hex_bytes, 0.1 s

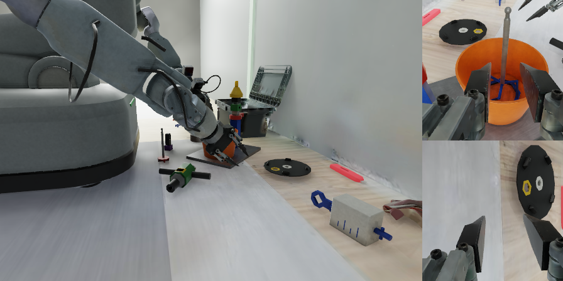R 85 250 686, 60 67 43, 67 -72 18, 38. L -9 160 988, 47 38 -80, -86 -1 -51, 26. Camera 331, 0 27 96, 100 0 0

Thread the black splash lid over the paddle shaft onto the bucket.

7A38668C0719855717A5D800800800800800800BC1
